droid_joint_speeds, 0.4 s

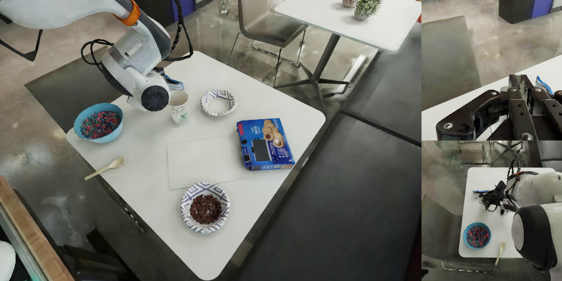R joints -3 39 8 -112 105 130 29, 656 215 160, 43 81 -39, 88 -47 -2, 9. Camera 313 -405 650, 43 37 -82, 64 -77 -1

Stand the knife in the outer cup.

[-0.01, 0.04, 0.00, 0.02, 0.00, -0.02, -0.01, 0.99]
